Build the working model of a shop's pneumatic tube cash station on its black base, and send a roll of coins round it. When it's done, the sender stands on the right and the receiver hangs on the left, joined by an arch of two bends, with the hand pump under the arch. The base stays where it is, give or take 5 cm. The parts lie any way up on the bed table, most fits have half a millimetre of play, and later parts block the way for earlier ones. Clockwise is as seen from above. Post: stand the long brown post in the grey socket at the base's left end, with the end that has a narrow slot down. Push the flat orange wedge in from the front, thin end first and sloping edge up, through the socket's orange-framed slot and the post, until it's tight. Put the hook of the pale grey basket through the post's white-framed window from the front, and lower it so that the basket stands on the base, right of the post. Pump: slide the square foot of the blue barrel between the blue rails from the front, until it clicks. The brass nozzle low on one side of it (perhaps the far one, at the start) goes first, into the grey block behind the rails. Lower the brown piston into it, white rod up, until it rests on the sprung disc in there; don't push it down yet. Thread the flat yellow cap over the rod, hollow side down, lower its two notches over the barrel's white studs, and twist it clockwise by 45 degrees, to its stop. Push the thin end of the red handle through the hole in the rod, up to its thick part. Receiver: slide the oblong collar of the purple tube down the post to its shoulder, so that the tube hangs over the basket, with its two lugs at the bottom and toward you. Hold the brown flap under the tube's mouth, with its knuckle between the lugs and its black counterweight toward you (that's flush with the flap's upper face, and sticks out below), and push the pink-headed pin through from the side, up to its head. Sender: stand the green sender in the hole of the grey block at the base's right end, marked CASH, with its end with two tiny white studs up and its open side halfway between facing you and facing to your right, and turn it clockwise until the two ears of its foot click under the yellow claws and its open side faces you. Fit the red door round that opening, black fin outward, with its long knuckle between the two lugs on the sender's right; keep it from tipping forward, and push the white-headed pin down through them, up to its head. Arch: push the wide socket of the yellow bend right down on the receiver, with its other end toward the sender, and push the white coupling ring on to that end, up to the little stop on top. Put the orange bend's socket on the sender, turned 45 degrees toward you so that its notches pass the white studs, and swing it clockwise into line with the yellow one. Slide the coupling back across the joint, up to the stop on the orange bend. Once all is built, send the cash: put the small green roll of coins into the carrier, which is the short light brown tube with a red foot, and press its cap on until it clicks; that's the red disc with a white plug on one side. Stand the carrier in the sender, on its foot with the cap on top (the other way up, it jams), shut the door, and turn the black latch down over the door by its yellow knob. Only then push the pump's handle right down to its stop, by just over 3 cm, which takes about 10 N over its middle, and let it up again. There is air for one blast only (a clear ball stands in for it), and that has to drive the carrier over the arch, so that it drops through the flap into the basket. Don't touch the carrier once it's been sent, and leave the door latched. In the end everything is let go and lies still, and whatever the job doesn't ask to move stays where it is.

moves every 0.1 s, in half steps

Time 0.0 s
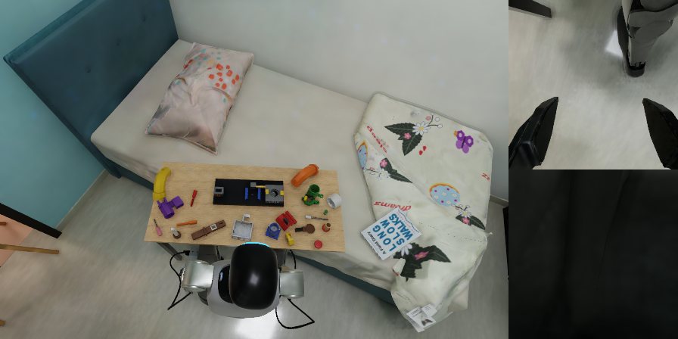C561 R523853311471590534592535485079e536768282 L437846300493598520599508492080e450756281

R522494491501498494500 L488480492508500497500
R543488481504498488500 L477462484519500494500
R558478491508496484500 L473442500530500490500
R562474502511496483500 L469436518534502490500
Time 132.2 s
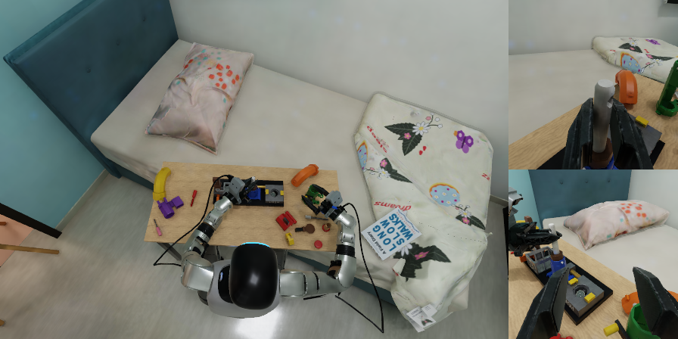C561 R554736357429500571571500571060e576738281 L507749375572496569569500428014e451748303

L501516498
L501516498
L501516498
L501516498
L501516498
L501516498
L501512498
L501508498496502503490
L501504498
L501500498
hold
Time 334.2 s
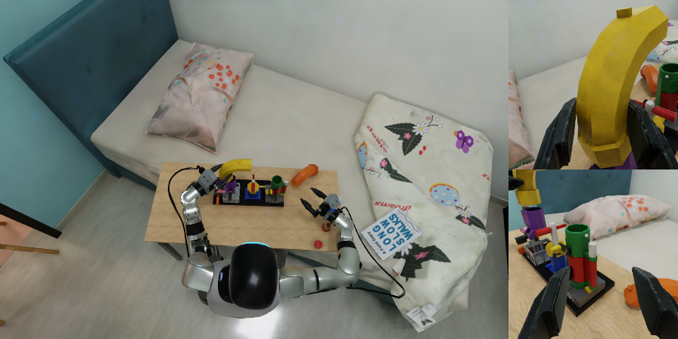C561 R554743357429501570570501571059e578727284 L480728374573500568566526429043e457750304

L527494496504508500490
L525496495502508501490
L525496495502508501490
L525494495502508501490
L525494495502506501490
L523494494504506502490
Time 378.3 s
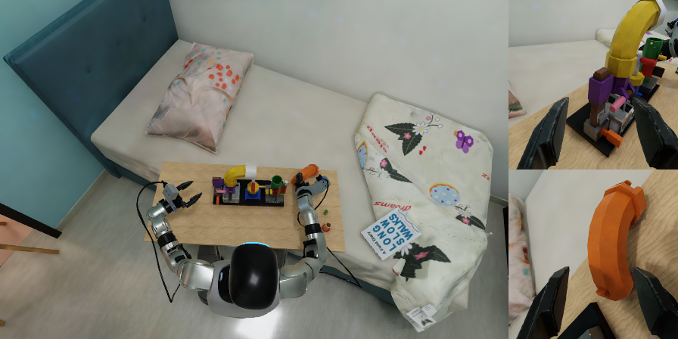C561 R558769386510550586554570453060e560748302 L450743362577501563563500423060e439748293

R509508504e484512505
R510502498498500495500
R508504497497500492500
R502508496496498494500
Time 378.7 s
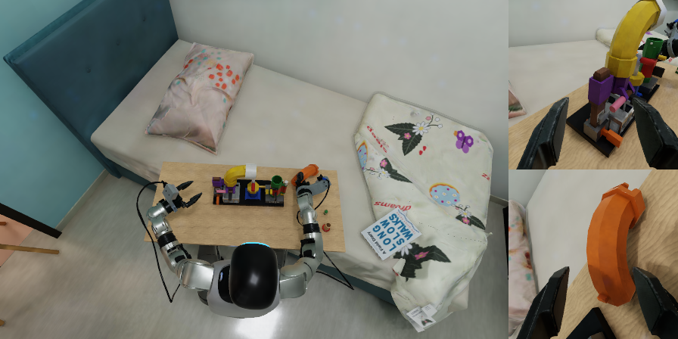C561 R559769387511550586552571452060e558750302 L450743362577501563563500423060e439748293

R500506496498498495500
R500504496498498495500
R501504498498498495500
R499502497498496495500
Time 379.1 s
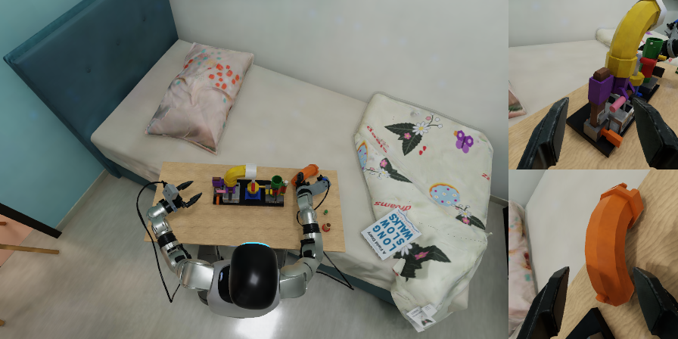C561 R559769387512550586552571452060e558750302 L450743362577501563563500423060e439748293

R499504497498496495500
R499502497498496495500
R499502497498496495500
R499502497498496495500
R499502497498496495500
R499502497498496495500
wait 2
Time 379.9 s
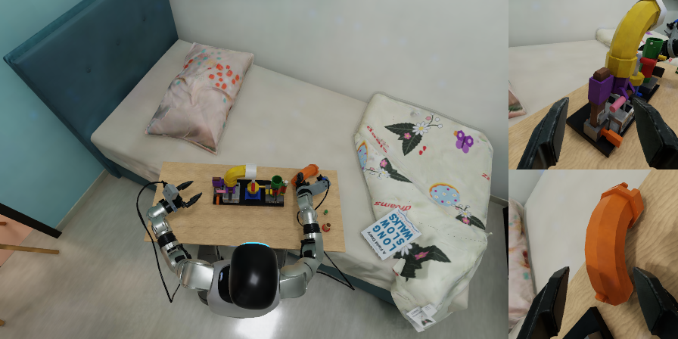C561 R559769387512550586553570452060e558750302 L450743362577501563563500423060e439748293

hold
hold
hold
R506510514500502500500
R513522529
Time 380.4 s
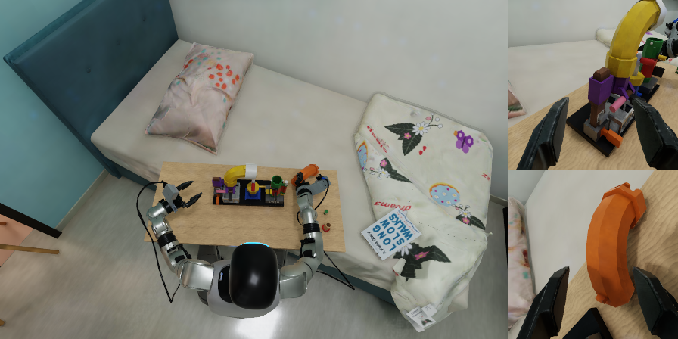C561 R559770388511549586554570453060e557749303 L450743362577501563563500423060e439748293

R516530535497504501500
R513532533
R509530531
R508530529
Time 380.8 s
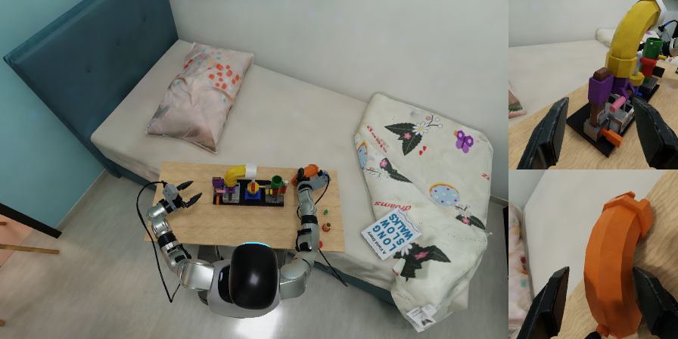C561 R561773395512549586553570453060e553745310 L450743362577501563563500423060e439748293

R505524516496502500460
R503518504496502500460
R498508499498500499460
R496506498498500499460
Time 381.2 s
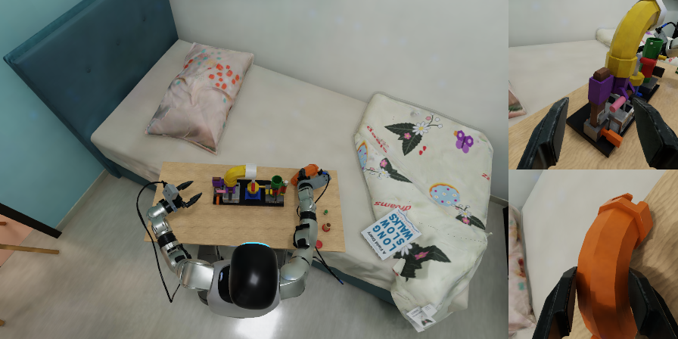C561 R562775396513549586552570452044e551742313 L450743362577501563563500423060e439748293

R496506498498500499460
R496506498498500499460
R496506498
R496506498
R496506498
R496506498
R496506498
R496506498
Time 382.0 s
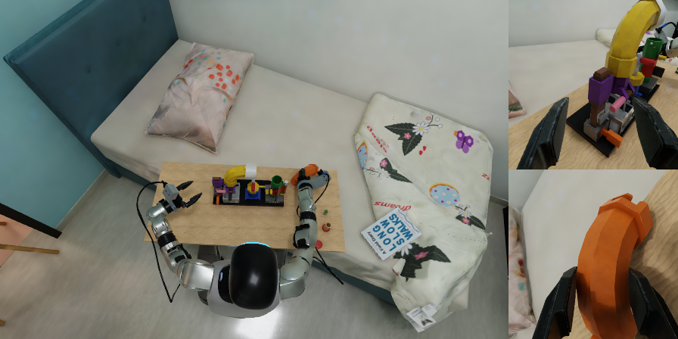C561 R562774396513549586552570452044e551742313 L450743362577501563563500423060e439748293

R496506498
R498506499
R498506499
R498506499
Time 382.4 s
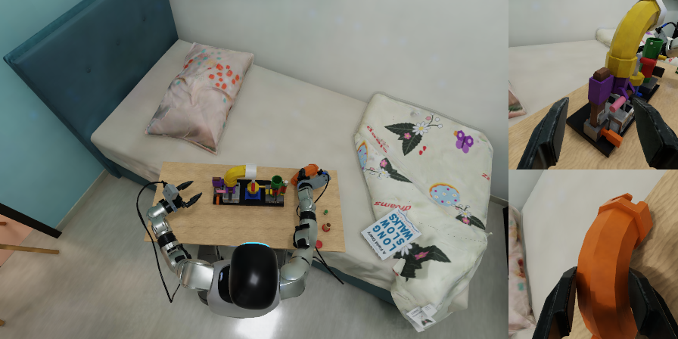C561 R562774396513549586553570452044e551742313 L450743362577501563563500423060e439748293

R498506499
R498506499
R498506499
R500478500
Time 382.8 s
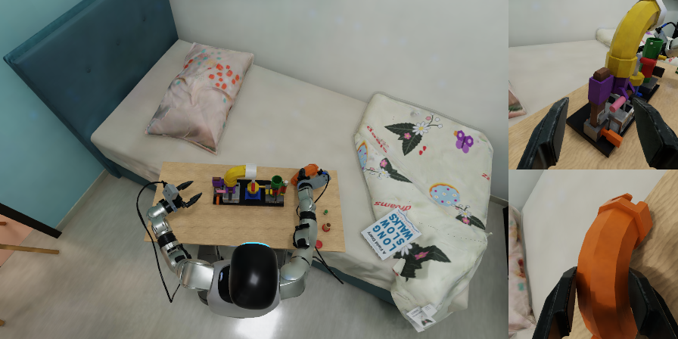C561 R562774396513550586553570451044e552742313 L450743362577501563563500423060e439748293

R503452499
R517410497504498502490
R532374498511496505490
R539354488514490507490
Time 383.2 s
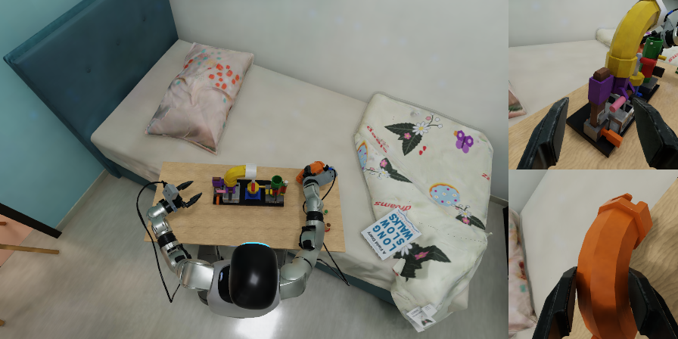C561 R567762394514551585554567450044e557740310 L450743362577501563563500423060e439748293

R532346480515484510490
R504354453517458511490e546468474
R471368428519436512490e546472467
R440396405519416507490
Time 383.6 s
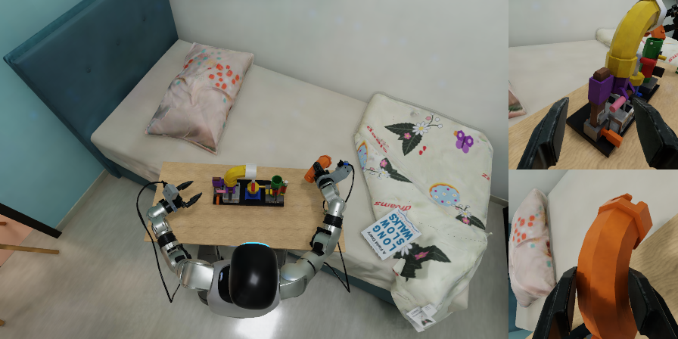C561 R569742385491547588562572468044e566733306 L450743362577501563563500423060e439748293

R419416393519406503490
R406442397517406502490
R408460403513412502490
R423474417508428502490e509478491
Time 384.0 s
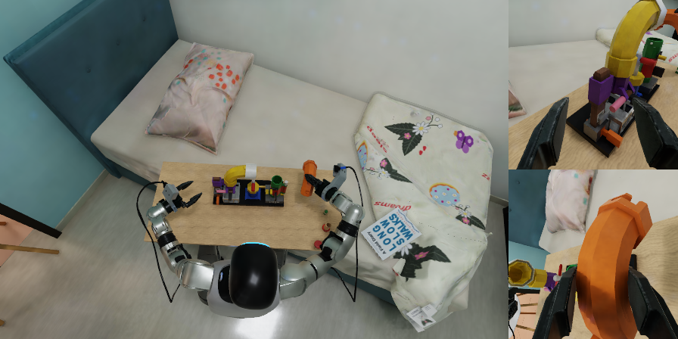C561 R555734368446542573569572509044e571728300 L450743362577501563563500423060e439748293

R436488426504440500490e509482491
R440490432507444499490
R442490433508444497490
R429498427507436495490
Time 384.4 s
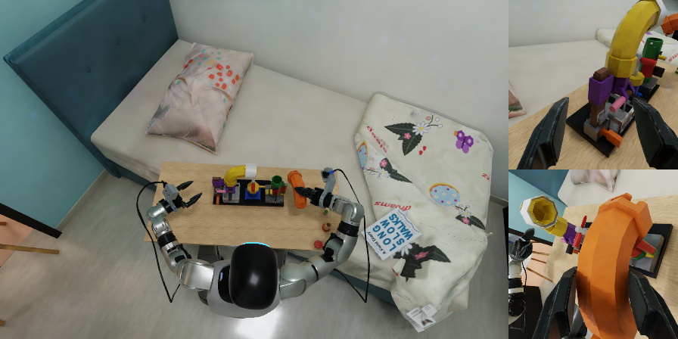C561 R544734356425543550562571533044e573726299 L450743362577501563563500423060e439748293

R422504419505430494490
R408516412505420494490
R400526405505416494490
R395542410503418495490
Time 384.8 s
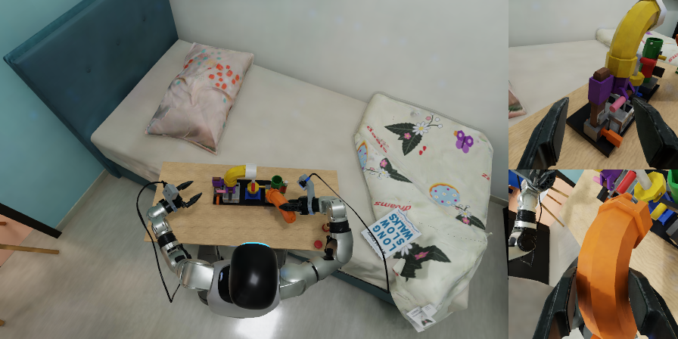C561 R527739340412547510543568559044e572725299 L450743362577501563563500423060e439748293

R393554418500424496490e479514532
R403574443497442496490e471528537
R411588463495458497490
R425586480495474502490
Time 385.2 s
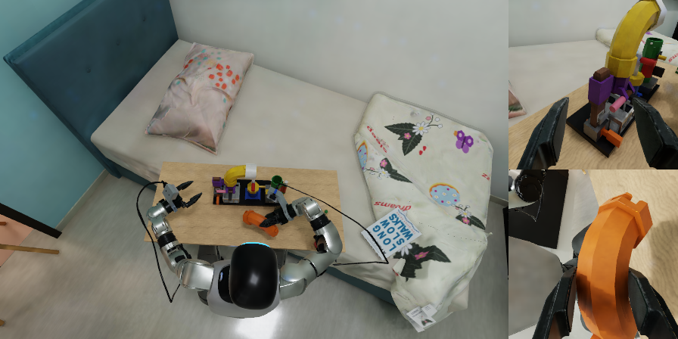C561 R509755329417550476522570568044e567731305 L450743362577501563563500423060e439748293

R443580498500486500490
R462560510
R471542513
R479528514503502504490
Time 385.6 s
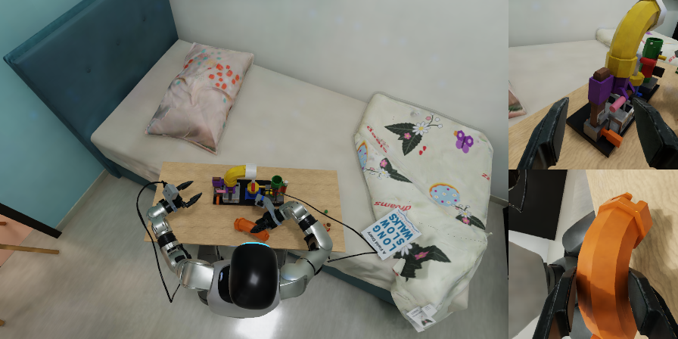C561 R502768328419551471520570569044e562738308 L450743362577501563563500423060e439748293

R482522513
R489508513
R495496511
R497488510502502505490
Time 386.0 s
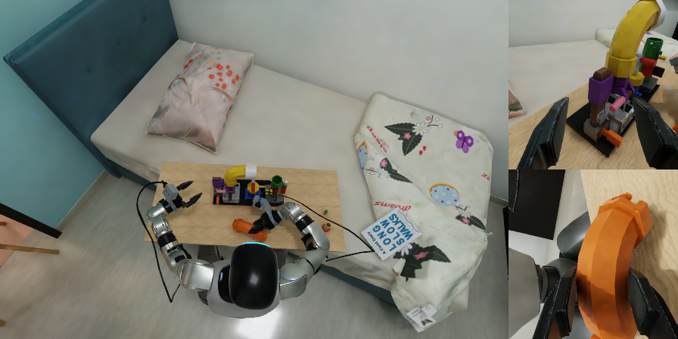C561 R501771328420552471520570569044e560740308 L450743362577501563563500423060e439748293

R496488509502502505490
R496486509502502505490
R496486509502502505490
R497486510502502505490
R497484510502502505490
R496484509502502505490
R496484509503502508490
R496484509503502508490
R496484509503502508490
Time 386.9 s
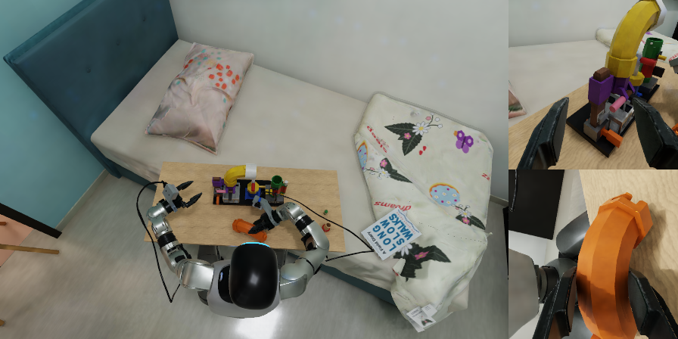C561 R501772328420552471521570569044e560740308 L450743362577501563563500423060e439748293

R498482508502502505490
R498482508502502505490
R496486507
R496486507
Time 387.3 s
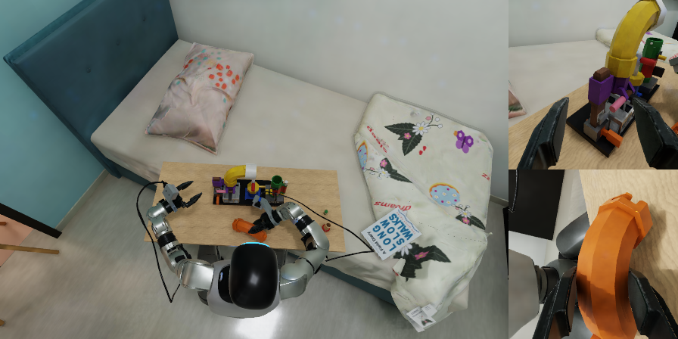C561 R501771329420552471521570569044e560740308 L450743362577501563563500423060e439748293

R497486505
R500502509501500507490
R501516512499500511490
R501524512500500509490
R500520509
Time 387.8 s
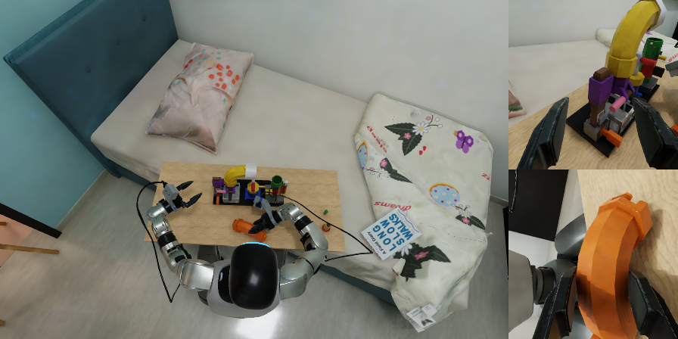C561 R501774329418548470517571568044e559741308 L450743362577501563563500423060e439748293

R499506506
R500504504
R500504504
R500504504
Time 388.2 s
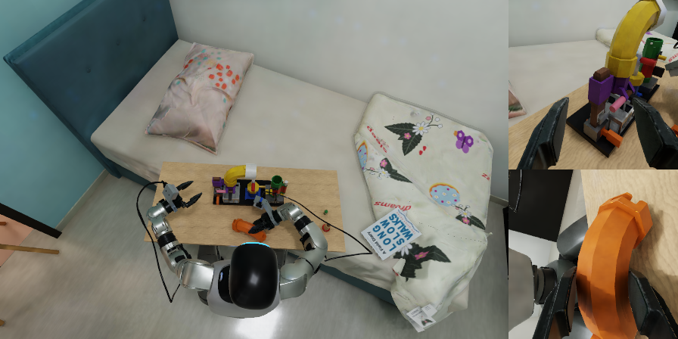C561 R501774329417547470515572568044e559741308 L450743362577501563563500423060e439748293

R500504504
R500504504
R500504504
R500504504
R500504504
R500504504
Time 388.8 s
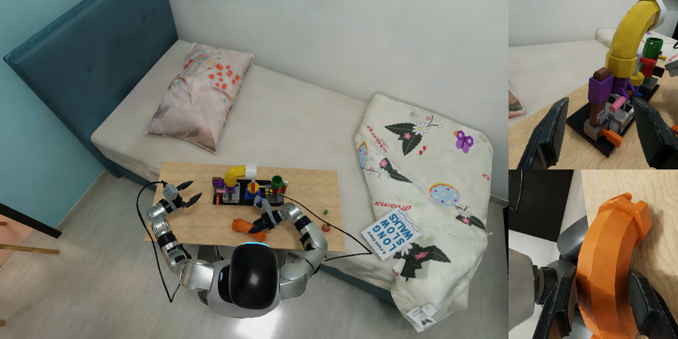C561 R501774329417546470515572568044e559741308 L450743362577501563563500423060e439748293

R500504504
R498504504
R501504503
R501504503
R498504504
R501502503
R501502503500500500490
R501502503500500500518
R501502503500500500518
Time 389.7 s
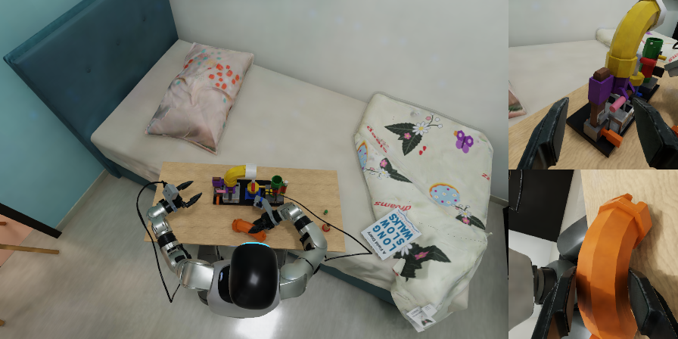C561 R501775330417547470516571568052e559741308 L450743362577501563563500423060e439748293

R502500501500500500515
R498492499
R498492499
R499492502
R499492502
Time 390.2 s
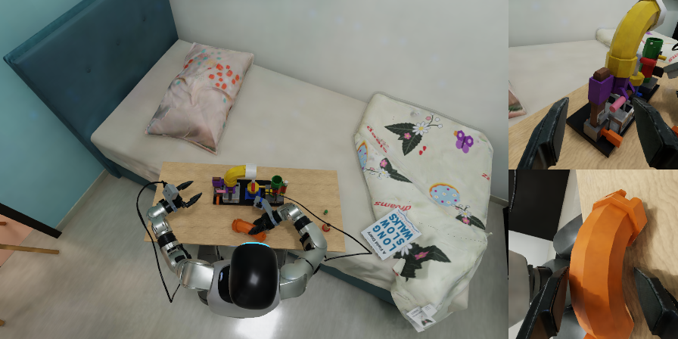C561 R501776330418548470517571568061e559741308 L450743362577501563563500423060e439748293

R521480508
R543466517
R567456518501500498500
R580454515503500495500
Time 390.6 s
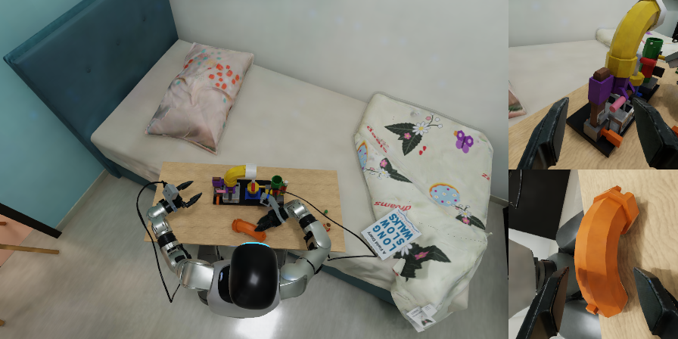C561 R509771332418549470518571568061e562737307 L450743362577501563563500423060e439748293

R606454503509500482500
R627456496513500473500
R640460494519498462500
R640464498521496457500
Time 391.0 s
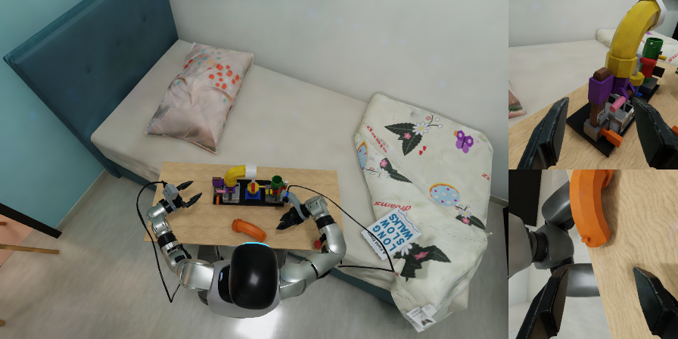C561 R533764333429566477531559574061e570727302 L450743362577501563563500423060e439748293

R639488527537494445500
R636510550548492435500
R630520580563486428500
R623510604572482427500
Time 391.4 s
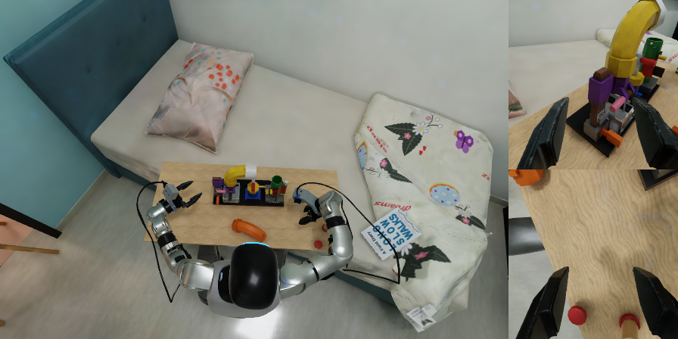C561 R555766343462592499541518589061e573720299 L450743362577501563563500423060e439748293

R608486619580476430500
R597468624583470432500
R574440624585462437500
R556420622585458442500
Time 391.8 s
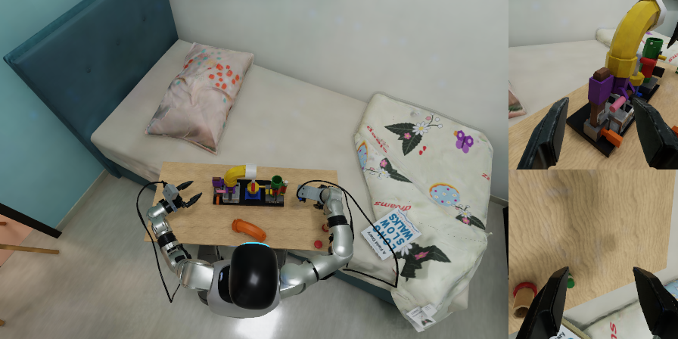C561 R571761364496591541517460590061e572719299 L450743362577501563563500423060e439748293

R527398612585450446500
R507384602583446450500
R477376582580438455500
R459374564577434458500
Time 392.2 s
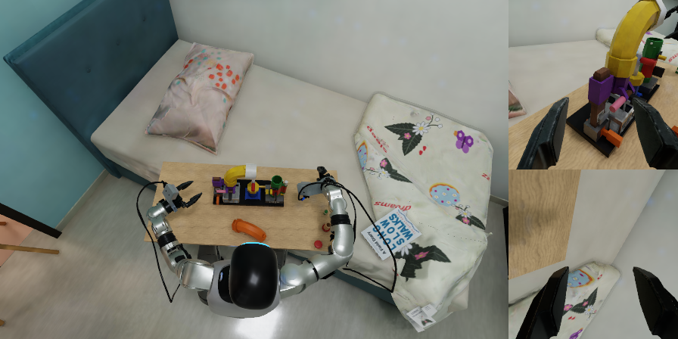C561 R569743381496561579472423557061e572718300 L450743362577501563563500423060e439748293

R430382537572426460500
R415388518568424462500
R394408488560416465500
R388422469555414467500
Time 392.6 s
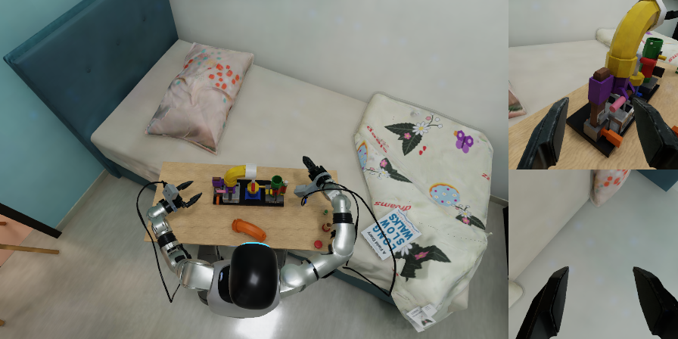C561 R552726384462530587439421500061e572715301 L450743362577501563563500423060e439748293

R385450440546408467500
R385472422538404468500
R396506399526402466500
R407530386520402465500
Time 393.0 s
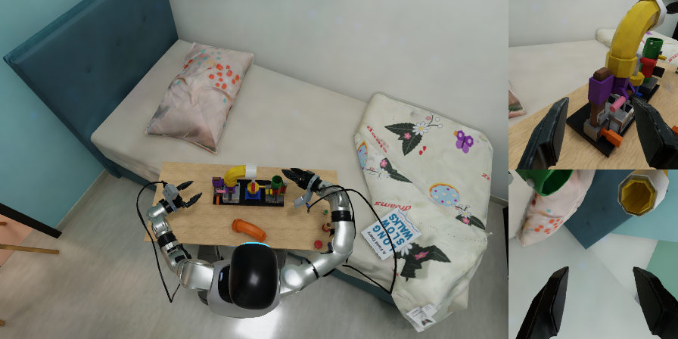C561 R532723369421525556443438447061e571713302 L450743362577501563563500423060e439748293

R432554377510402462500
R452568373502404461500
R483584373493408456500
R504592375487410455500
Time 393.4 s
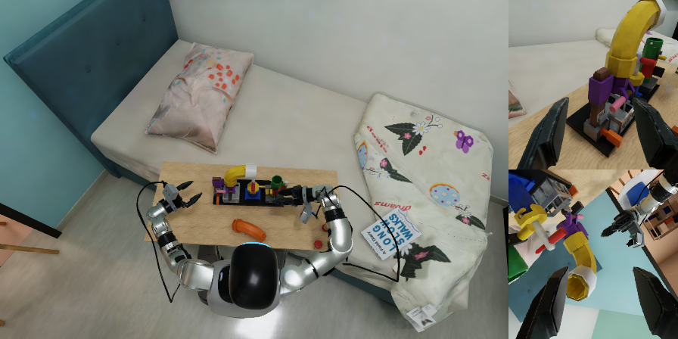C561 R523736345410544502471445422061e569712303 L450743362577501563563500423060e439748293

R527600388478416449500
R540604397473418446500
R502612438478440458500
R458624472482460473500
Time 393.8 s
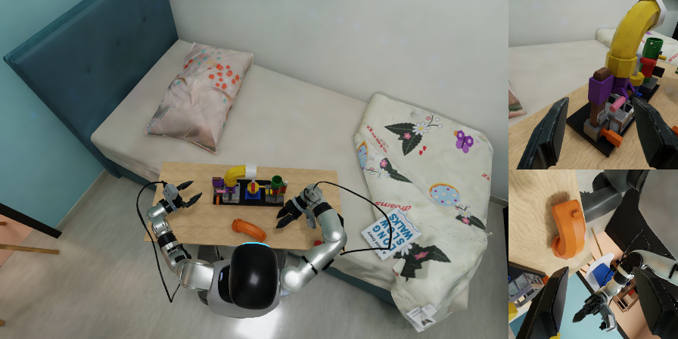C561 R524755329436563456493438422061e564710309 L450743362577501563563500423060e439748293

R428604505493478487500
R424578522501490494500
R441550529e437518538
R453534528504502500500e446510527
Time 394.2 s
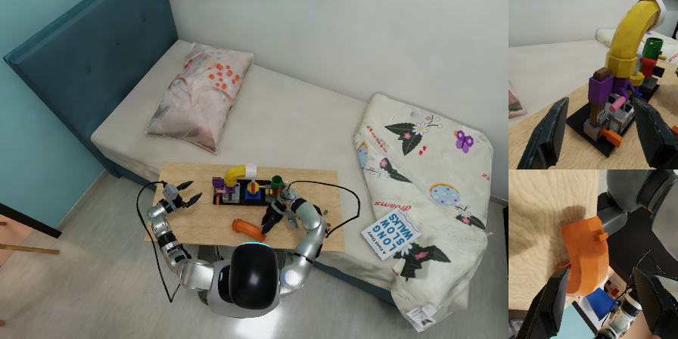C561 R512770329445564446498434425061e552717318 L450743362577501563563500423060e439748293

R479516525504506500500
R492504521506506501500
R501496516506506501500
R498496513505504503500
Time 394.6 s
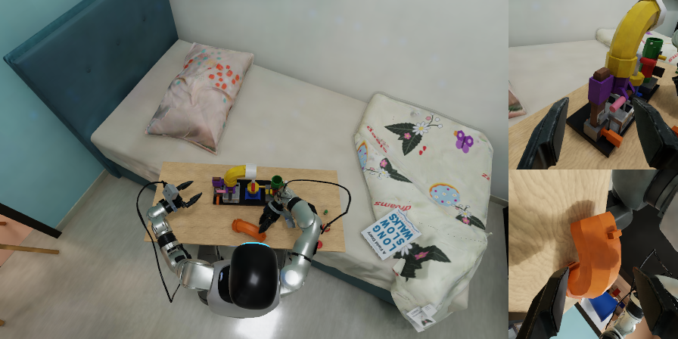C561 R510771330445564446498435424061e549717320 L450743362577501563563500423060e439748293

R498494513505504503500
R498494513505504503500
R501496512504504502500
R501496512504504502500
R500496513504504502500
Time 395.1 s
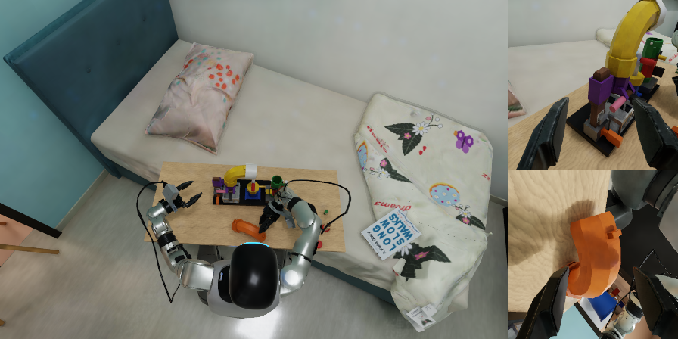C561 R510771330445564446498434425061e549718320 L450743362577501563563500423060e439748293

R498496513506504501500
R498496513506504501500
R499496511504504500500
R499494511504504502500
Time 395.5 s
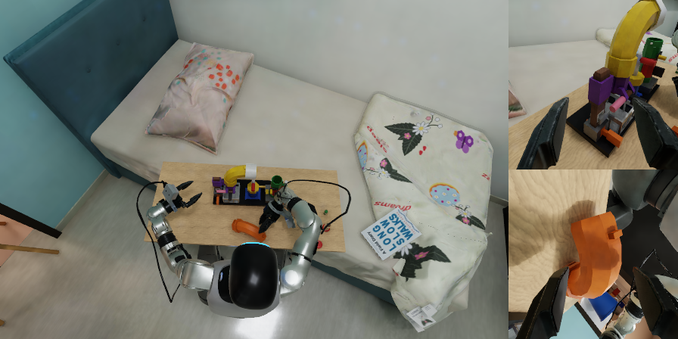C561 R510772330445564446498435424061e549718320 L450743362577501563563500423060e439748293

R499494511504504502500
R495500506505504503500
R490504502505504503500
R486508497506502505500
R482510496506502505500
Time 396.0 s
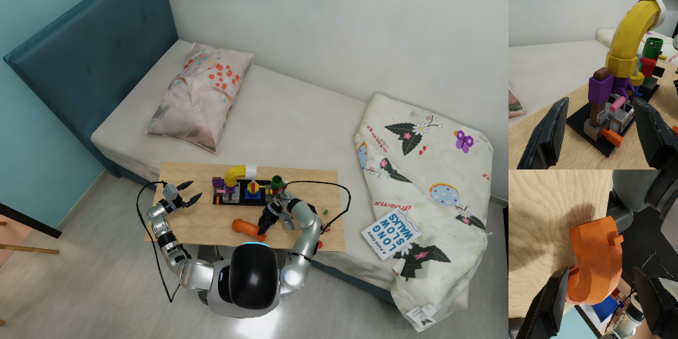C561 R509773328445564446498435424061e549718320 L450743362577501563563500423060e439748293

R484508496506502505500e493490501
R483506498504504504500e489488504
R488508501504506502500
R488510501504506502500
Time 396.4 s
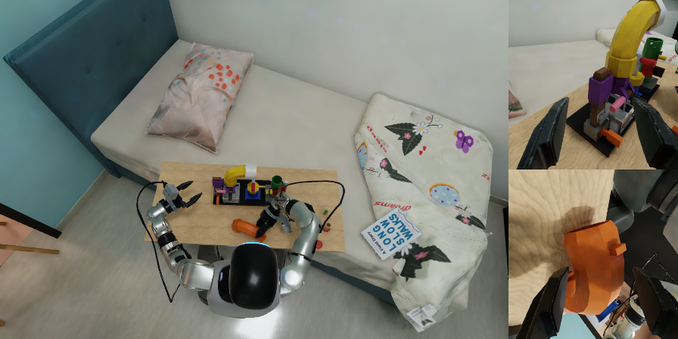C561 R507775326444564447499435424061e548717320 L450743362577501563563500423060e439748293

R486508502
R487508500
R487508500
R486508502
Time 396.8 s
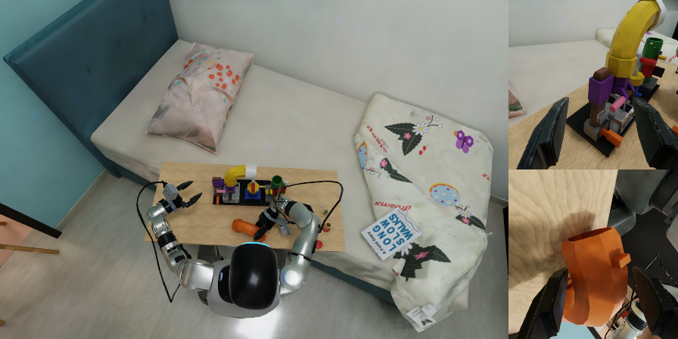C561 R505778324444564447499435424061e548718320 L450743362577501563563500423060e439748293

R487504504504502502460
R491498509503502504460
R495496511503504504460
R496496512504504502460
